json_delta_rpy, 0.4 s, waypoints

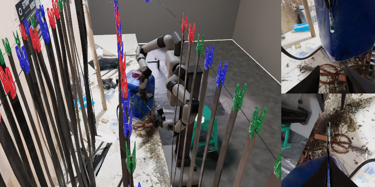R 223 75 275, -21 14 -97, 87 48 -12, 2. L 178 154 193, 52 -84 -13, -85 -52 -5, 37. Camera 381 1594 1405, -6 -82 -56, -100 8 0

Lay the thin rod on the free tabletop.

{"right": {"position": {"x": -8.7, "y": -0.5, "z": -21.4}, "rotation": {"roll": -3.2, "pitch": -3.6, "yaw": 1.7}, "grip": 0.00}, "left": {"position": {"x": -6.7, "y": -5.7, "z": 3.0}, "rotation": {"roll": -0.3, "pitch": 0.5, "yaw": 1.5}}}
